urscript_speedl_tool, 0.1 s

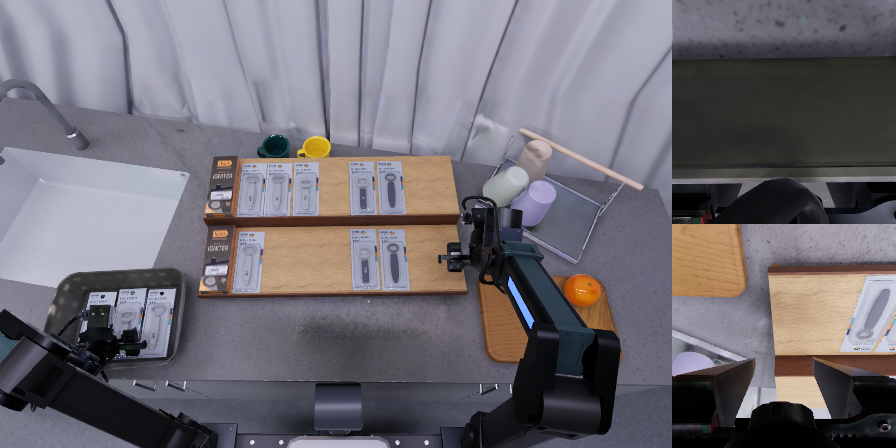R 283 859 374, 0 91 43, -100 0 1, 58. L -515 1003 249, -3 77 63, -100 -1 -4, 51. Camera 1035, -1 88 47, 100 1 0

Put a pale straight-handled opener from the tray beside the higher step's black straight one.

speedl(in_tool([0.000, 0.000, 0.000, 0.00, 0.00, 0.00]), a=5) # right
rq_move(83) # right
speedl(in_tool([-0.047, -0.004, -0.066, 0.01, 0.03, -0.02]), a=5) # left
rq_move(222) # left
